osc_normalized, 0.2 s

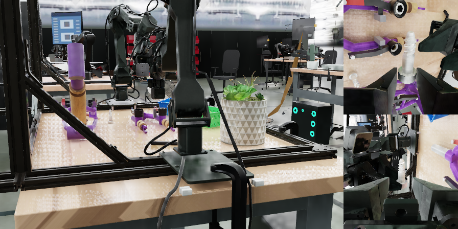R 38 51 180, -8 97 -22, -2 -23 -97, 33. L 13 89 177, -14 -61 -78, 9 -79 60, 20. Camera -283 -1223 269, 30 94 -17, 95 -30 0

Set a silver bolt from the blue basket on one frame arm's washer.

[0.011, 0.007, -0.014, -0.003, -0.011, 0.007, 0.21, 0.000, 0.000, 0.000, 0.000, 0.000, 0.000, 1.00]
